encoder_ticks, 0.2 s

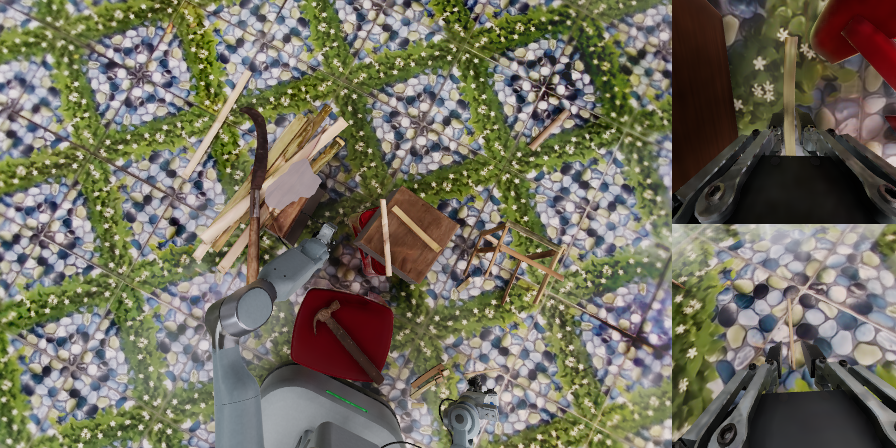R joints -88 57 21 93 76 0 53, 274 -483 69, 32 -47 -82, -83 -56 0, 28. L joints -8 -55 105 -60 -125 17 -10, 526 316 56, 26 -3 -97, -10 -100 1, 15. Camera 509 282 1317, 6 2 -100, 44 -90 1
1043,2701,2285,3107,2918,2045,2653,28,1955,1420,3240,1369,629,2242,1935,15

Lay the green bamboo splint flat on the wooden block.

1043,2701,2285,3107,2918,2045,2653,27,1907,1458,3253,1314,675,2245,1955,0
